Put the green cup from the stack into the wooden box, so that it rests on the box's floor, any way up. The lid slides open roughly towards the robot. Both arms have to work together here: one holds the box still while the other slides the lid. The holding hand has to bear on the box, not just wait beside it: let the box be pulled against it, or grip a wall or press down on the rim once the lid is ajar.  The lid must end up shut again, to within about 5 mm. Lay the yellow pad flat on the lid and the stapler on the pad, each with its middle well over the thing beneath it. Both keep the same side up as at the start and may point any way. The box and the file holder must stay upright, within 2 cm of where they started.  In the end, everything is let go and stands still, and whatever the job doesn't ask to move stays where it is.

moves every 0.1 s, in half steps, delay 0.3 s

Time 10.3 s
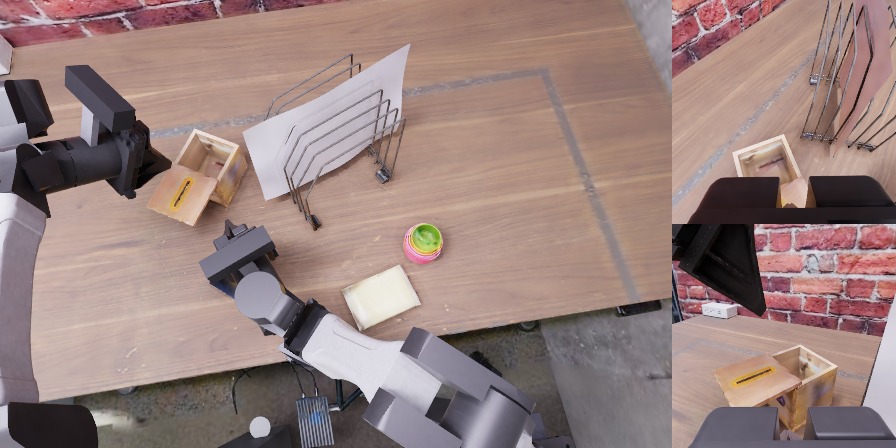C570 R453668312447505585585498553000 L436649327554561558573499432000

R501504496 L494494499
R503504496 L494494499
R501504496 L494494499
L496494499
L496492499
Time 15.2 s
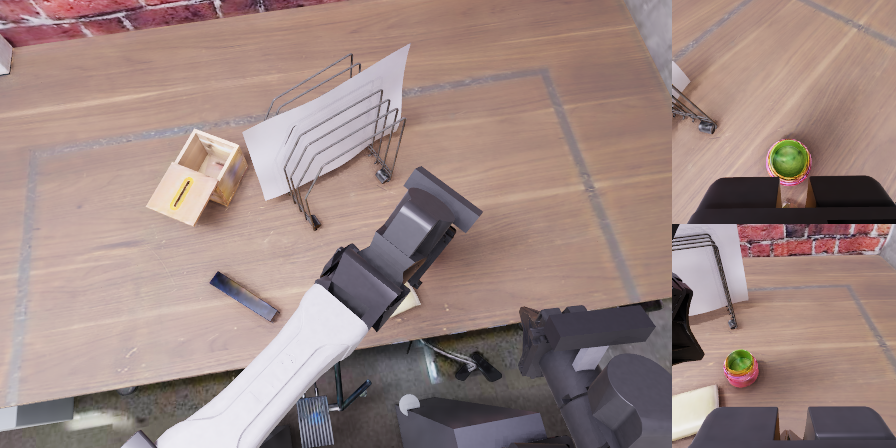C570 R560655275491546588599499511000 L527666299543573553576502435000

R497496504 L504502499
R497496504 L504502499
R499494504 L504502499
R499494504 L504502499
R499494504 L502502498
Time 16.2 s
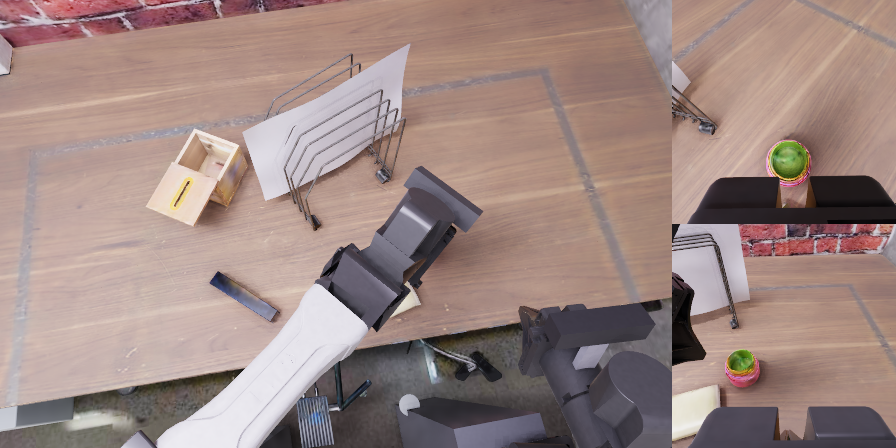C570 R560655275490546588599500512000 L527666299543573553576502435000

R500496502 L523520520
R500496502 L543536539
L557554553
L553568550
L538568532
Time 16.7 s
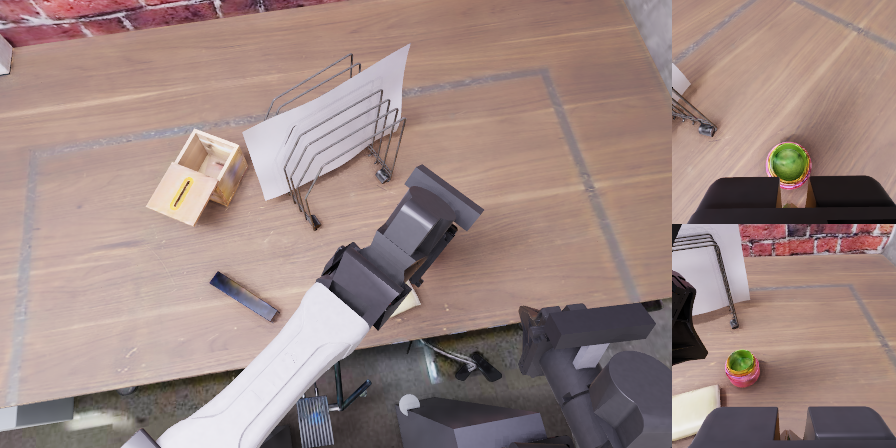C570 R560655275490546588599500512000 L528667301544572554576502435000

L529560521
L519550509
L519542509
L517540507
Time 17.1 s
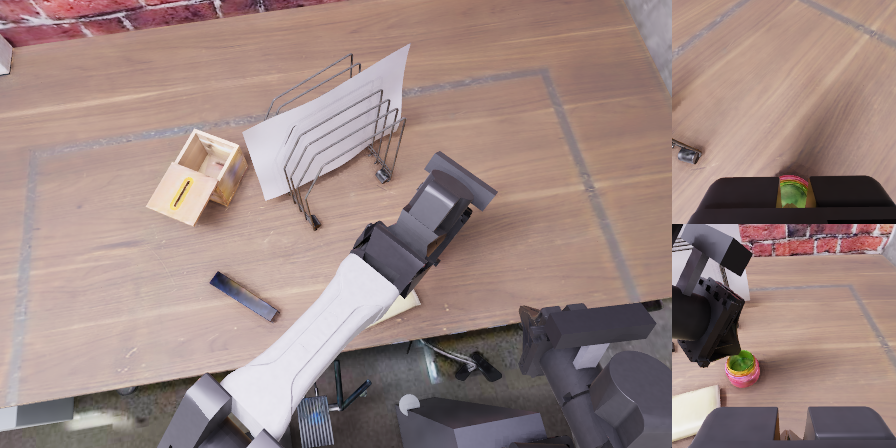C570 R560655275490546588599500512000 L536678309543573553577502436000

L515546506
L510540501
L507534495
L501532490
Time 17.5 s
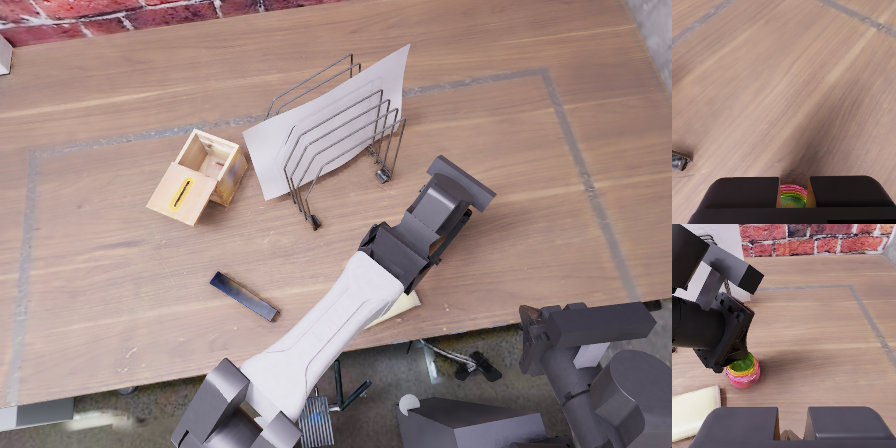C570 R560654275489546588599500512000 L538682311544572554577502436000

L500534488495500505500
L498534488495500505540
L498534488493500505540
L498534488493500505535
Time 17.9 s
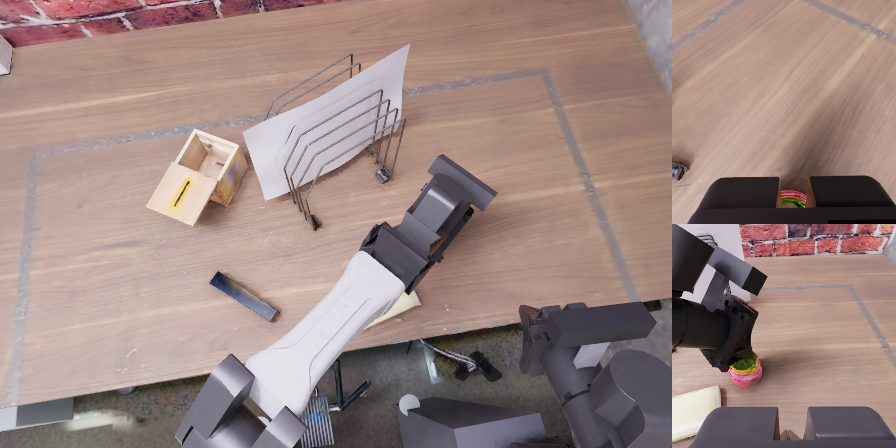C570 R560654275489546588599500512000 L539682312545570555577502436000

L496534485493502507514
L496536485493502507510
L496536485493502507509
L494536485493502507509
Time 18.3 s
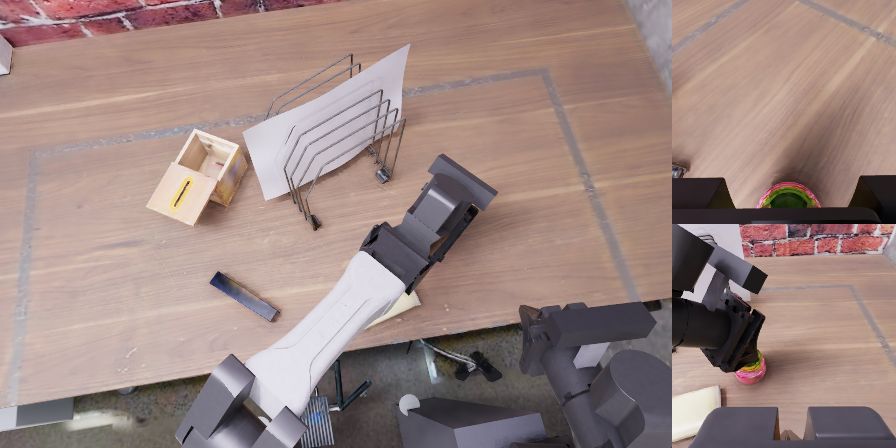C570 R560654275489546588599500512000 L539682313545570556577501436032

L494536485493502507509
L494536485493502507509
L494536483493502507509
L494536483493502507509
L492520483493502507510
L491506480493502507509
L491486480493502507509
L489466480493500507509
L489432478493500507509
L491402480495502505509
R457508516506494503500 L451390473499494496509
R414514532512488504500 L409394460501484490509
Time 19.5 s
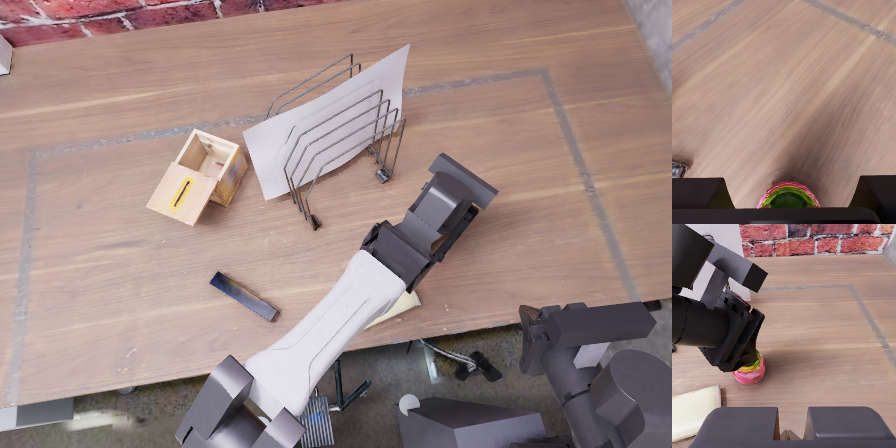C570 R560654275489546588599500512000 L538680311544572554577501436032

R377524551517484507500 L362414447498478488509
R379532563519496509500 L348416463503472480509
R386524576525506512500 L346420487507470477509
R382506584532508517500 L349428494507472477509
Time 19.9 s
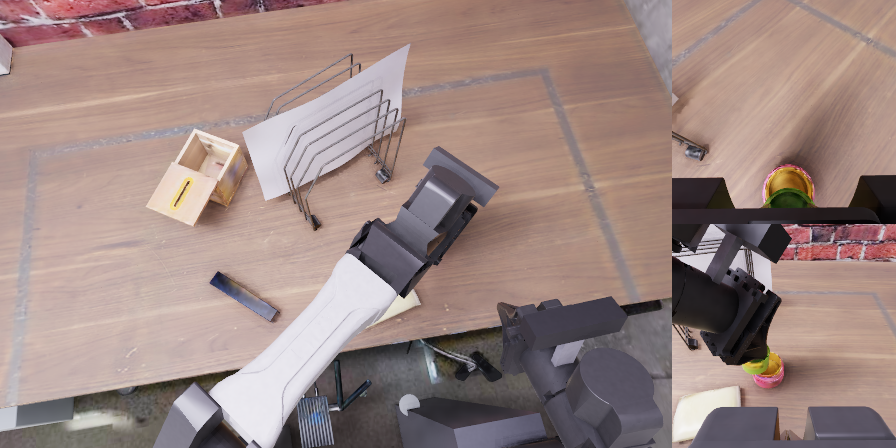C570 R545656277474545586596500529000 L528669304542574553579499439032

R376492587537504522500 L356436501507476481509
R368484586541500526500 L358444503506480485509
R362478583542498528500 L357454511504482488509
R355474580540494528500 L356462517503484492509
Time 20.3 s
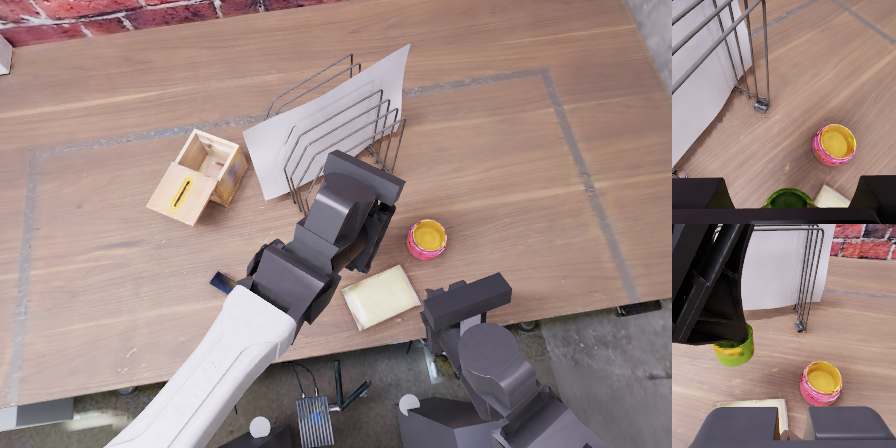C570 R525667285469544584593497536000 L501660303537570561589493454032

R351466579540490530500 L358470532500488498509
R344452582544488533500 L361478536498490502509
R345450578544486533500 L373478554495492507509
R346460572540484528500 L384480576497494510509
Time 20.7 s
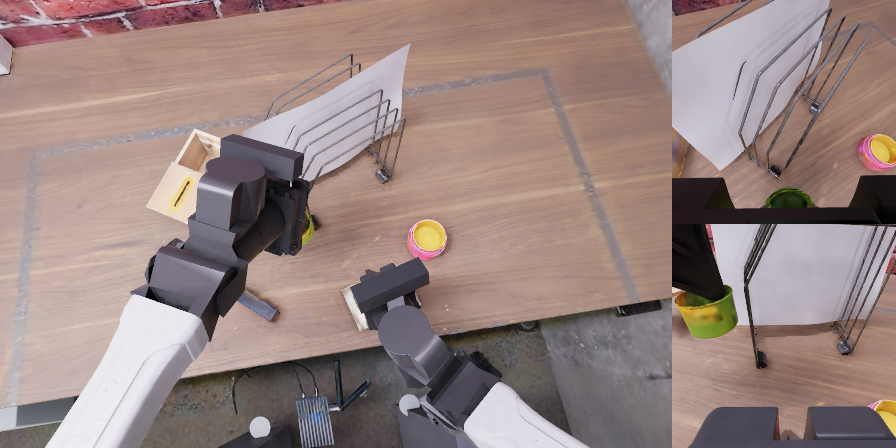C570 R503675295461536585590497542000 L477654309531567568594489468032

R351470567537484526500 L401492595494496513509
R353478563533482521500 L410504600490496515509
R377490563526484516500 L423512608487496518509
R402502564519488511500 L433514613487494520509
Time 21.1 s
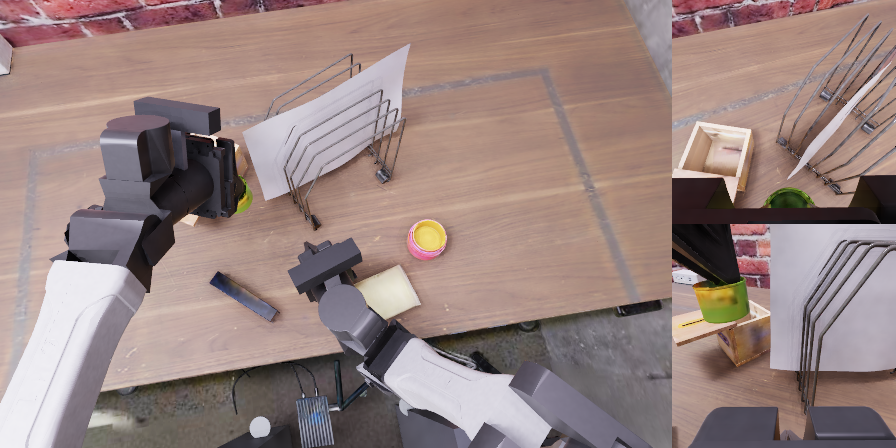C570 R478675308451518586587499550000 L455650324522567571597492477032

R445500542513494508500 L451536574487496518509
R475500519507496505500 L463558531488498514509
L476564484482498510509
L482550483487500506509
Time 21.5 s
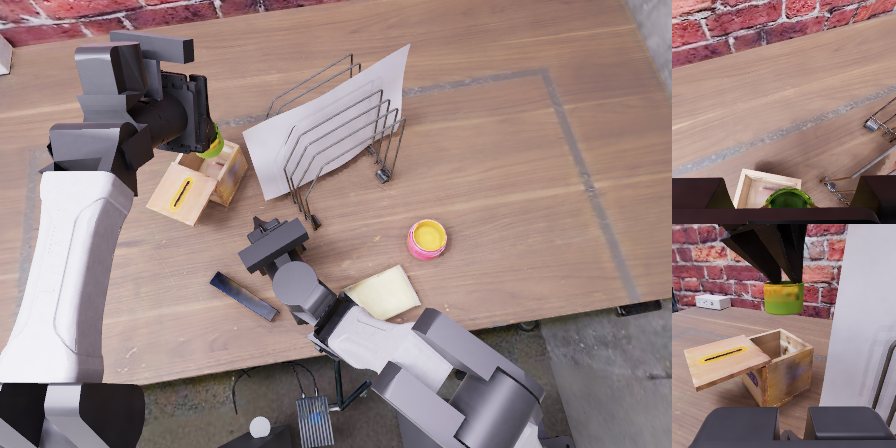C570 R460677318445506583583499555000 L446650348515567573598499481032

R504500501 L485532490493500505509
R504502501 L485520494495500505509
R504504501 L484510498497500506509
R506506501 L486502500499500504509
